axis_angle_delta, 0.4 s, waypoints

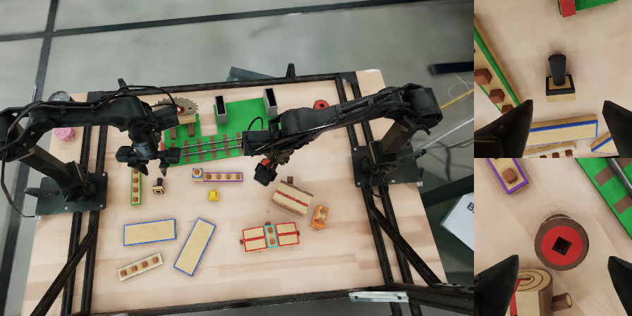R 15 -126 116, 8 11 -99, 83 -56 0, 65. L 27 227 77, -41 0 -91, -15 -99 7, 53. Camera -261 -15 890, 36 -2 -93, -9 -100 -2

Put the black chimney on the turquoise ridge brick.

right position: -0.1 0.0 0.0; gripper: 6.6
left position: -0.2 0.5 0.2; rotation: 0.56 0.34 0.76 7.2; gripper: 5.3
